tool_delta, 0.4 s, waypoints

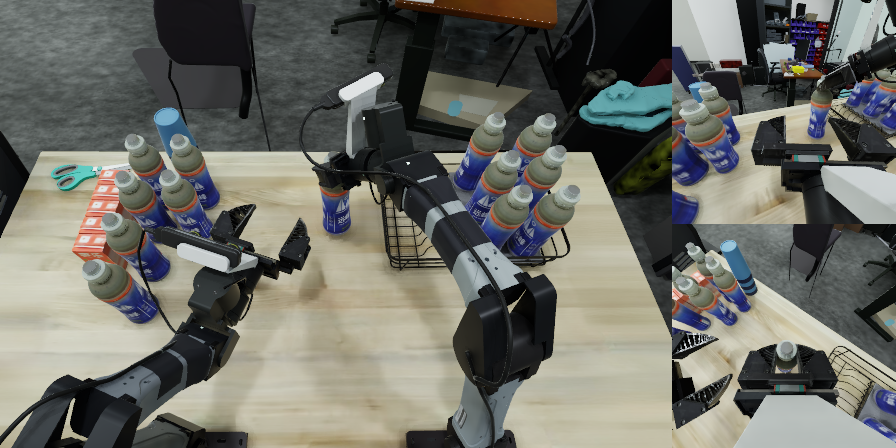R -1 622 508, -51 63 59, 77 2 64, 38. L -109 642 391, 33 3 94, 94 -1 -33, 91. Camera 848, 1 86 50, 100 -1 0

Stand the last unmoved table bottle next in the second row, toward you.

R519467468507509492462 L482541528476492502501
